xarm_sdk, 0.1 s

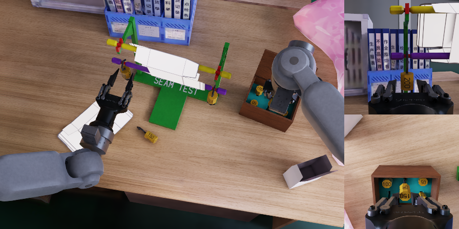R 628 -199 122, 21 -5 -98, 19 98 -1, 23. L 596 247 167, 100 -10 0, -10 -100 0, 44. Camera 92 -6 1163, 38 8 -92, 21 -98 0
right.set_servo_cartesian([627.9, -198.7, 122.4, -179.4, 12.3, 169.0])
right.set_gripper_position(191)
left.set_servo_cartesian([596.2, 247.0, 167.0, 129.6, -90.0, 44.7])
left.set_gripper_position(363)

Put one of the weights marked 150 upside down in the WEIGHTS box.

right.set_servo_cartesian([628.3, -197.3, 120.4, -179.7, 12.4, 168.8])
right.set_gripper_position(105)
left.set_servo_cartesian([596.1, 247.0, 167.2, -2.2, -90.0, 176.6])
left.set_gripper_position(369)
